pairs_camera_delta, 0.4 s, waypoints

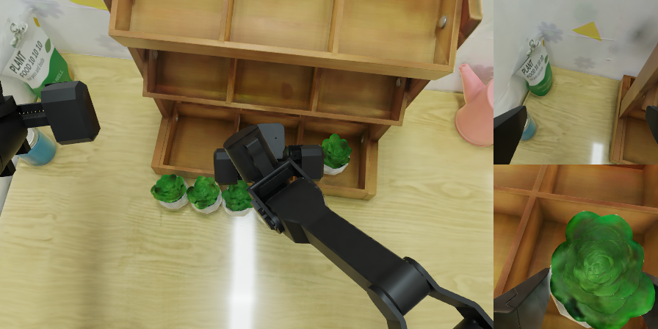R 37 -27 744, -2 -41 91, 100 -4 0, 51. L -262 -81 467, -11 -53 84, 99 -13 5, 86. Camera 764, 0 -32 -95

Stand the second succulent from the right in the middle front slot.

R: position x=-1 y=-1 z=+20 rotation rx=-0.8 ry=+0.5 rz=+1.5 grip=-7 | L: position x=+0 y=+0 z=+0
